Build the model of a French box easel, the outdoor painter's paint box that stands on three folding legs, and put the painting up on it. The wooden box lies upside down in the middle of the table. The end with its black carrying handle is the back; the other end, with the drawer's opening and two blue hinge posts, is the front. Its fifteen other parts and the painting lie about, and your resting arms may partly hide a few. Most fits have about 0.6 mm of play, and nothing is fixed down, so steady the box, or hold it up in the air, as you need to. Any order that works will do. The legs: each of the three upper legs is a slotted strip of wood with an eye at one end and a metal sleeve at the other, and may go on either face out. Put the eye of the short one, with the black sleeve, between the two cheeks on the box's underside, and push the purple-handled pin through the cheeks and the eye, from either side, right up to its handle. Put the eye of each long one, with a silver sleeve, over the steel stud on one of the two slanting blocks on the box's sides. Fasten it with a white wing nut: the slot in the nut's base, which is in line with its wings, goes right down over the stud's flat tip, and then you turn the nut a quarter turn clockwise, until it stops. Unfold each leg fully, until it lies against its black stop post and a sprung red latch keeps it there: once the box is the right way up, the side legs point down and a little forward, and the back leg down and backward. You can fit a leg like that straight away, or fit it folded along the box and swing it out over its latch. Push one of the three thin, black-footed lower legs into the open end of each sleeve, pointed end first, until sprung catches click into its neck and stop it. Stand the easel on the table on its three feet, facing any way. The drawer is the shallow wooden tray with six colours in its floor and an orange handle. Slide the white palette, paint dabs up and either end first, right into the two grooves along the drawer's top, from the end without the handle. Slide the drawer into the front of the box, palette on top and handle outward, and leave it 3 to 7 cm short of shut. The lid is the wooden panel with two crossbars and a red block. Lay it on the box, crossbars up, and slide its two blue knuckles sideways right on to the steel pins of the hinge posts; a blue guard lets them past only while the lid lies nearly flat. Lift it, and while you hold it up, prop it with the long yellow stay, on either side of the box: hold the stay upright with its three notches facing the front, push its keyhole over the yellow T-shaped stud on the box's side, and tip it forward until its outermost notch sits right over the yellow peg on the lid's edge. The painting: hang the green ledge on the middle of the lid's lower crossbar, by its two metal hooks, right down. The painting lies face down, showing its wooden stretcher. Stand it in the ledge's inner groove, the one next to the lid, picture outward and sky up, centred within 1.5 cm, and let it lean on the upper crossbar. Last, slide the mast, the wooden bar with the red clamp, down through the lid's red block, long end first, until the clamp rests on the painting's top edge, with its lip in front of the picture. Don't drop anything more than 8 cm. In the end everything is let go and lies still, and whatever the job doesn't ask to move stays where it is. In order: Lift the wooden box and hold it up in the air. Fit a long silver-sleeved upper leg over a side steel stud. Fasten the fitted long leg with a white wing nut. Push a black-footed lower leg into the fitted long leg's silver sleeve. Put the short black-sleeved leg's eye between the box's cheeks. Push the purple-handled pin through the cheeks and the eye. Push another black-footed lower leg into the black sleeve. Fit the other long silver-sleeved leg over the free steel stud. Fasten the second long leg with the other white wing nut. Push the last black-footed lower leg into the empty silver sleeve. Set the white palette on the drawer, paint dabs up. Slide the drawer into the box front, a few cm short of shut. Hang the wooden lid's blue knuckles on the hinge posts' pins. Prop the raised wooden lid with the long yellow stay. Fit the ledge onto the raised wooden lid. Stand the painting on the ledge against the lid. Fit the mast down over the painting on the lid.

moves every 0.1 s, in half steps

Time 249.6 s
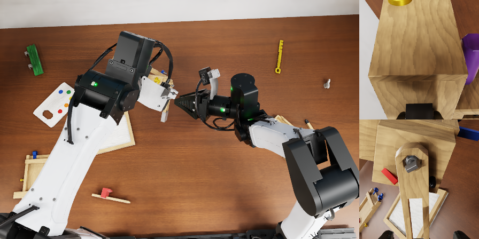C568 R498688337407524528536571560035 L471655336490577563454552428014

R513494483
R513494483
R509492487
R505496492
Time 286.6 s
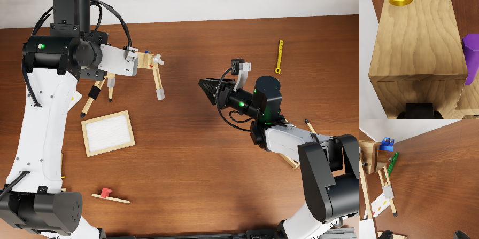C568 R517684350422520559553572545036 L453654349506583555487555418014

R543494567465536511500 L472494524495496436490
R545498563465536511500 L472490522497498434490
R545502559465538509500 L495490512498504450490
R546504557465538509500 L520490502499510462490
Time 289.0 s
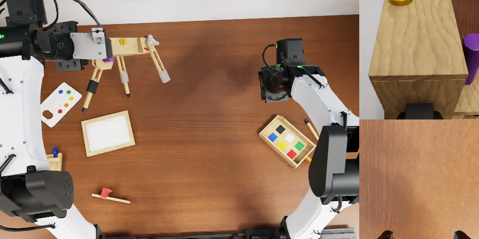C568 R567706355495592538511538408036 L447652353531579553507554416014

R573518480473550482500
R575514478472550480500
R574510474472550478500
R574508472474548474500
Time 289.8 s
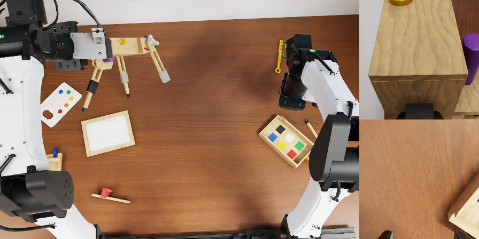C568 R586706340521598501473507404036 L447652353531579553507554416014

R573494462477542464500
R568494469479536465500
R558496476483530467500
R551502482488524471500
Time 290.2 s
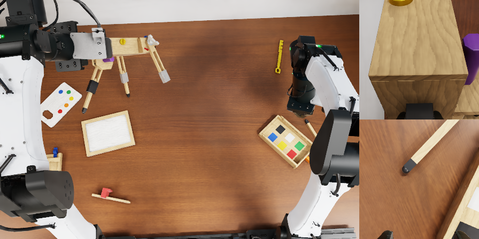C568 R593705333532594486459500409036 L447652353531579553507554416014

R543506485490520475500
R539508489490516477500
R535508489491512481500
R531510492491510481500
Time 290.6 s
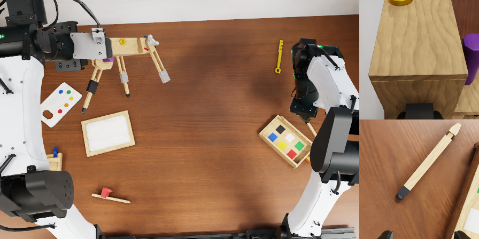C568 R597705330536591481453501412036 L447652353531579553507554416014

R529508490491510483500
R529510488489510483500
R527512488489510483500
R524510494491506485500
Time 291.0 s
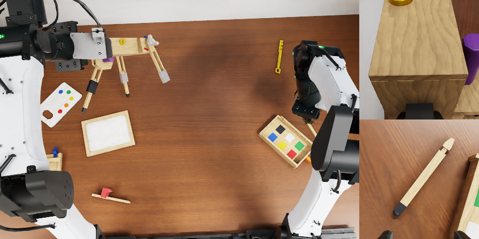C568 R599705328539589477449500414036 L447652353531579553507554416014

R518510499493504486500
R516508499493502488500
R516508499493502488500
R514508499493502490500
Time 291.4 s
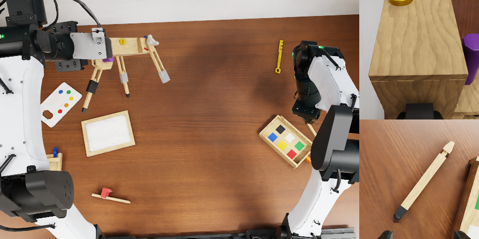C568 R600705328540589476449500414036 L447652353531579553507554416014

R514508499493502490500
R512506501495502492500
R508500503498502494500
R506496504
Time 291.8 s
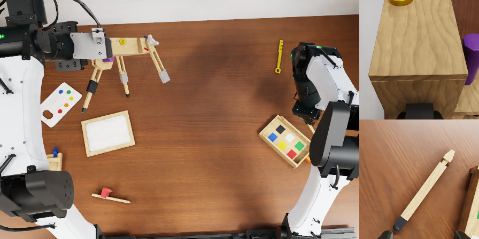C568 R601706328543587474448499415036 L447652353531579553507554416014

R502498504
hold
hold
hold
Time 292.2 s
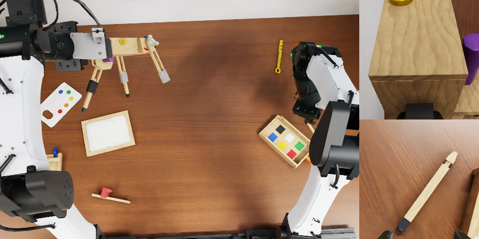C568 R602706328543586473448500415036 L447652353531579553507554416014

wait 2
R508526495
R513546491
R515548485
R512550473490498501500
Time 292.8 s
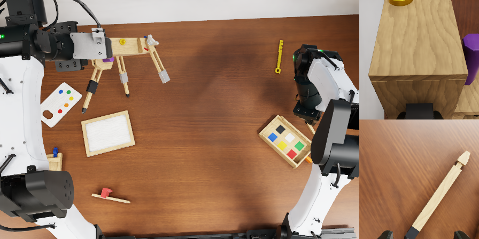C568 R604711328543587475446503416036 L447652353531579553507554416014

R510546477492496501500
R508544479492496501500
R508540477492496501500
R506532479494496500500
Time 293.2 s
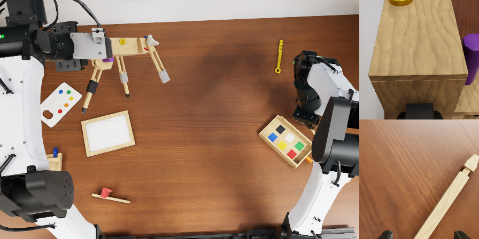C568 R605716327543587475446502416036 L447652353531579553507554416014

R505528482494496500500
R505528482494496500500
R503524484492496501500
R503524482492496501500
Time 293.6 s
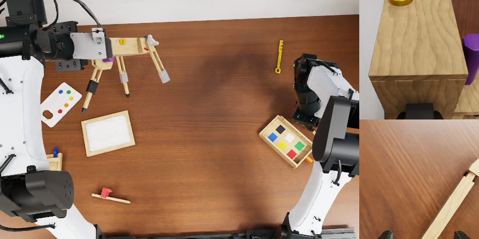C568 R606719327543587475446502416036 L447652353531579553507554416014

R503526484494496500500
R503522484494496500500
R501518482492496501500
R499514484494496500500
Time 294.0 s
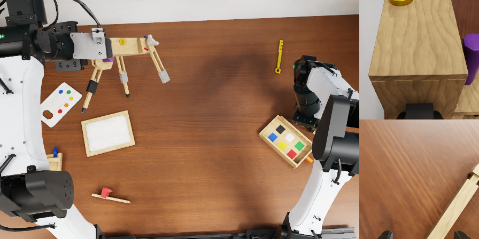C568 R607721327543587474446502416036 L447652353531579553507554416014

R499512484494496500500
R499512484494496500500
R499510486494496500500
R499508490
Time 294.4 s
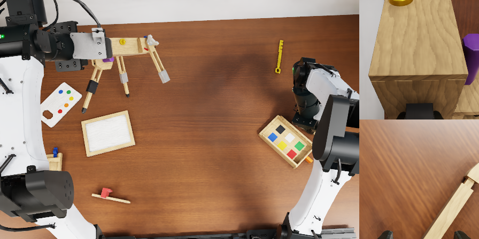C568 R607722325543586473447501415036 L447652353531579553507554416014

R500504494
R500502496
hold
hold
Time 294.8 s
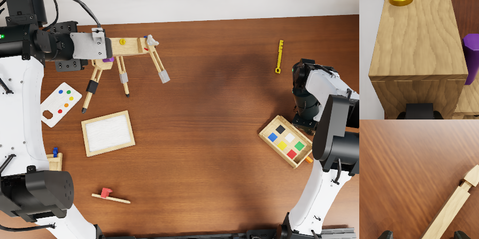C568 R607722325543586473448500415036 L447652353531579553507554416014

hold
R500500500502500500464
R500500500502500500464
R496500498500502502487
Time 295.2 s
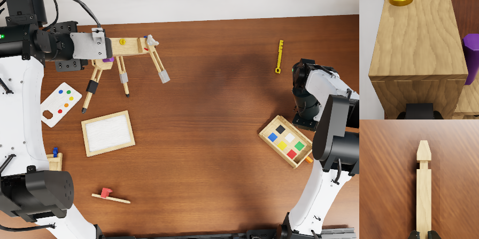C568 R607722325544585473448500415007 L447652353531579553507554416014

R496500498500502502495
R496500500500502502495
R496500500500502502495
hold
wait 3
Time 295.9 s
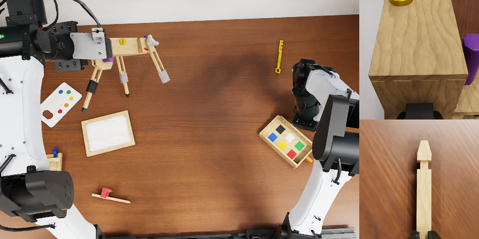C568 R607722325544586473448500415007 L447652353531579553507554416014

hold
hold
R498476502
R498452502
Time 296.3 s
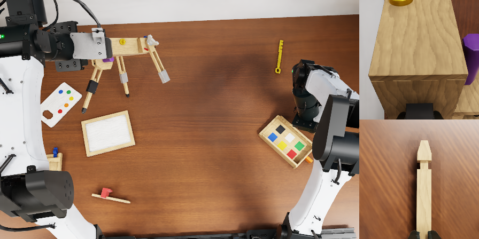C568 R606722323542585470447496415007 L447652353531579553507554416014

R484432527510488505494
R468418555521474510495
R453426564527464516495
R437442565527454518495
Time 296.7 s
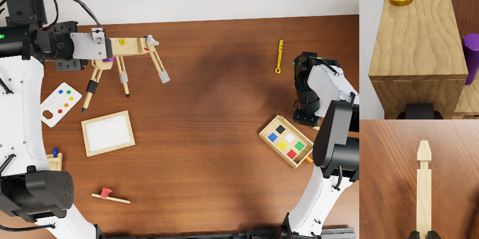C568 R602714328539590479455499411007 L447652353531579553507554416014

R432464561525450518494
R432478549519448519494
R429484538515448519495
R428486534517446517494
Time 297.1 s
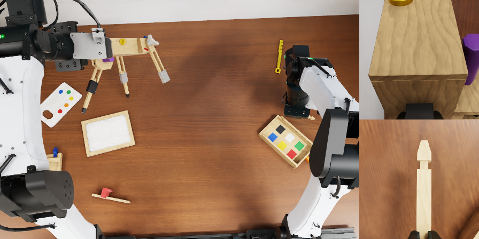C568 R591713336532595498476506403007 L447652353531579553507554416014

R426482534519446515495
R426480530519446515494
R426480528519446513495
R426480526519446511495
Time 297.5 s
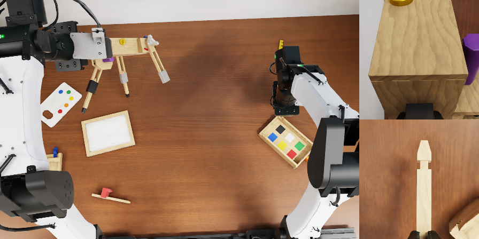C568 R581713342523596514499515401007 L447652353531579553507554416014

R426478524519444511495
R423476522521444508495
R423474520523444508494
R423474516523444506495
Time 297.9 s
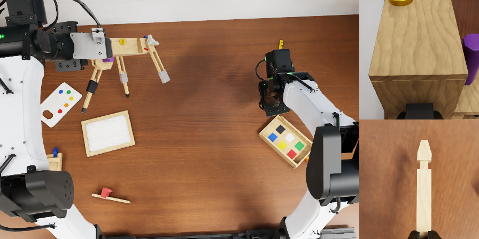C568 R569713346512595529522526406007 L447652353531579553507554416014

R423472514523444506494
R423472512525446506494
R423470510525446506494
R422468506526446504494
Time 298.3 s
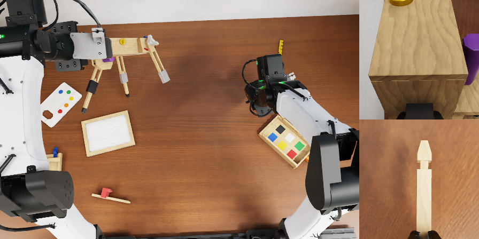C568 R558711348499591541543537418007 L447652353531579553507554416014

R422466502526444502494
R422464500528444502494
R422462498528446502494
R421462494530446502494
